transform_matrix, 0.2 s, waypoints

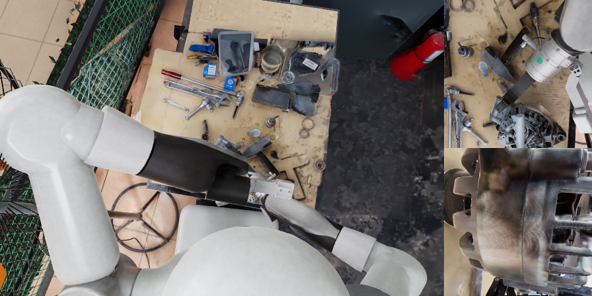R 386 46 73, 69 66 -30, 22 21 95, 23. L 295 50 250, 31 3 -95, -95 5 -31, 8. Camera 159 43 1103, 21 3 -98, 14 -99 0
right matrix: -0.690 0.221 0.690 0.386 0.724 0.205 0.658 0.046 0.004 0.953 -0.301 0.073; gripper: 0.023
left matrix: -0.040 -0.949 0.313 0.295 -0.998 0.053 0.032 0.050 -0.047 -0.311 -0.949 0.250; gripper: 0.008

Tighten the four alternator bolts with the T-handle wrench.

right matrix: -0.690 0.221 0.690 0.386 0.724 0.205 0.659 0.046 0.004 0.954 -0.301 0.073; gripper: 0.000
left matrix: -0.017 -0.982 0.186 0.317 -0.999 0.023 0.028 0.050 -0.032 -0.186 -0.982 0.254; gripper: 0.000
